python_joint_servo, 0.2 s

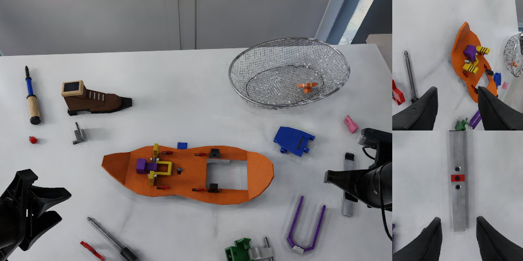R joints -2 96 -46 -5 30 19, 316 -327 61, 25 -8 -97, -32 -95 0, 35. L joints 7 72 -28 -70 41 12, 276 209 154, 55 -50 -67, 49 -45 74, 42. Camera 83 -6 643, 56 -2 -83, -3 -100 0
right.servo_j([-0.028, 1.678, -0.798, -0.087, 0.530, 0.339])
right.gripper.move(0.035)
left.servo_j([0.130, 1.257, -0.481, -1.225, 0.714, 0.204])
left.gripper.move(0.042)

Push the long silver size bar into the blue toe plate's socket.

right.servo_j([-0.028, 1.685, -0.795, -0.087, 0.524, 0.340])
right.gripper.move(0.036)
left.servo_j([0.130, 1.257, -0.484, -1.221, 0.720, 0.202])
left.gripper.move(0.043)
